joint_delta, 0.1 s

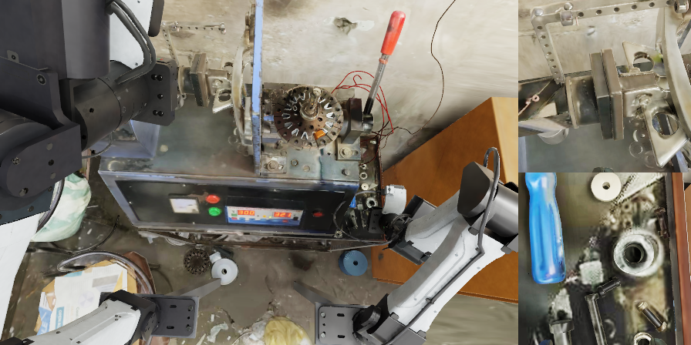R joints -29 144 31 48 -13 -25, 275 -341 -195, 47 -1 -88, -3 -100 -1, 35. L joints -18 82 106 -68 -7 -6, 346 139 362, 71 -11 -69, -15 -99 0, 0. Camera 117 -1 710, 28 1 -96, 5 -100 0

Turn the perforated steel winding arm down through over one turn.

R478423434526462473501 L520540533533525524500
